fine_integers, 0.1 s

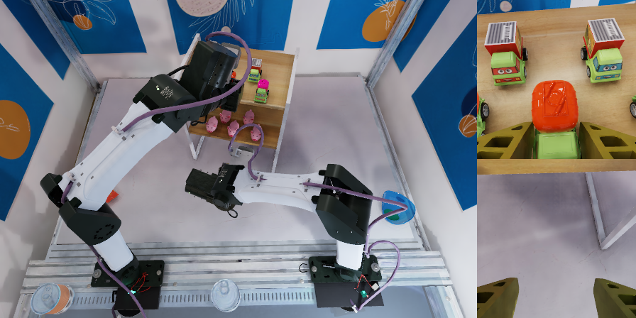R 264 -23 131, 74 -25 -62, -31 -95 1, 52. L 368 9 375, 77 -27 -57, -34 -94 -1, 30. Camera -110 -11 850, 50 0 -87, -2 -100 -1
26401,-2277,13144,26741,-4152,12842,5196,36826,932,37487,26149,-4632,13716,2958

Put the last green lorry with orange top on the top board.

26392,-2297,13118,26740,-4148,12840,5196,37782,215,36498,26110,-4746,13642,2462
